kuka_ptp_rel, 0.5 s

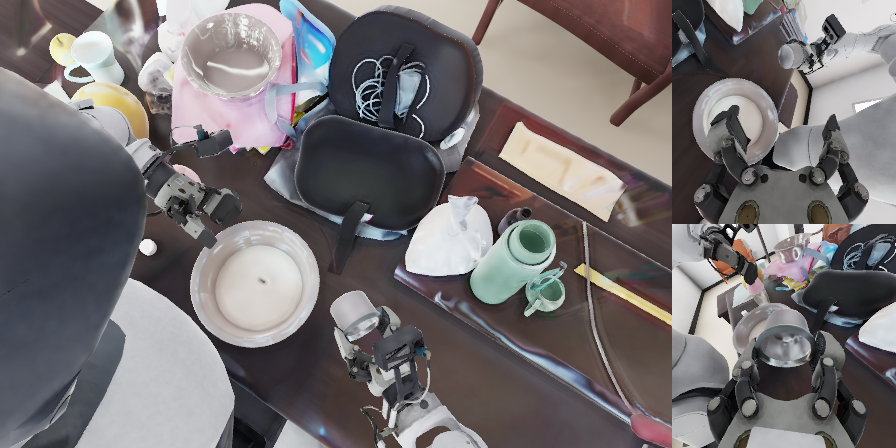R joints -98 1 49 -119 -36 -21 -32, 266 -172 179, 43 88 -20, 84 -47 -28, 72. L joints 86 -39 -70 -117 -11 -23 -55, 268 76 227, 0 -95 -31, -58 -25 78, 107. Camera 151 -205 1007, 27 17 -95, 55 -84 0

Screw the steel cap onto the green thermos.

R: PTP_REL {A1 3.80, A2 -15.55, A3 1.00, A4 2.38, A5 -11.05, A6 -2.87, A7 -0.91}
R: GRIP(31.9)
L: PTP_REL {A1 -18.56, A2 -11.00, A3 10.05, A4 14.53, A5 -10.31, A6 4.20, A7 -16.24}
L: GRIP(105.7)
